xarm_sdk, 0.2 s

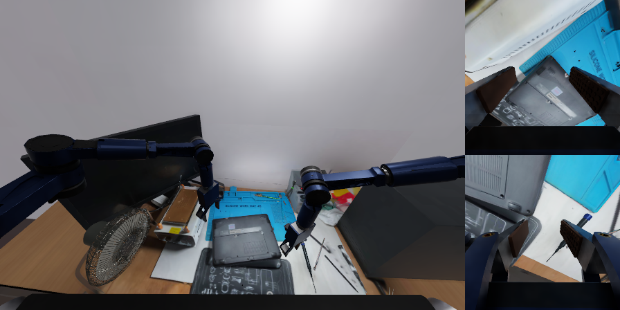R 296 -240 77, 0 0 -100, 46 -89 0, 48. L 431 90 110, 0 0 -100, 79 -61 0, 74. Base. Camera 17 -2 730, 82 0 -57, 0 -100 1
right.set_servo_cartesian([295.9, -239.5, 76.6, 179.7, -0.1, 27.1])
right.set_gripper_position(545)
left.set_servo_cartesian([430.6, 90.0, 109.6, 179.9, 0.1, 52.3])
left.set_gripper_position(839)
base.move(0.0, 0.0, 0.0)

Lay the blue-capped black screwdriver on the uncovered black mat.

right.set_servo_cartesian([302.3, -274.3, 80.1, 179.5, 0.0, 8.9])
right.set_gripper_position(542)
left.set_servo_cartesian([401.4, 114.3, 136.5, 180.1, 0.2, 56.5])
left.set_gripper_position(850)
